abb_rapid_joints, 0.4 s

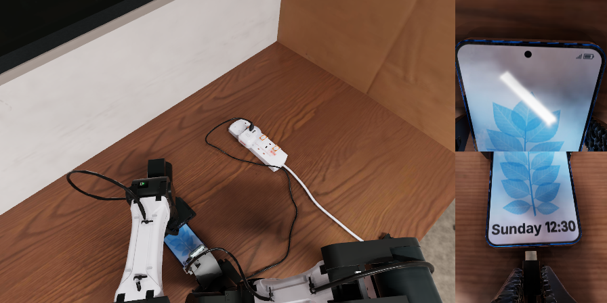R joints 55 100 37 5 35 42, 279 -30 21, 71 0 -71, 2 -100 2, 11. L joints -35 149 131 -73 0 -36, 410 -29 14, -1 1 -100, 3 -100 -1, 76. Camera 144 -3 784, 39 -33 -86, -66 -75 -1
T_ROB_R: MoveAbsJ [55.0,100.3,37.1,4.5,34.8,42.4], vmax, fine, tool0;
T_ROB_R: g_MoveTo 10.6;
T_ROB_L: MoveAbsJ [-35.5,148.8,131.1,-72.8,0.3,-36.0], vmax, fine, tool0;
T_ROB_L: g_MoveTo 76.1;

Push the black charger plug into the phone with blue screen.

T_ROB_R: MoveAbsJ [54.5,100.7,37.0,4.4,33.9,41.7], vmax, fine, tool0;
T_ROB_R: g_MoveTo 0.0;
T_ROB_L: g_MoveTo 59.8;
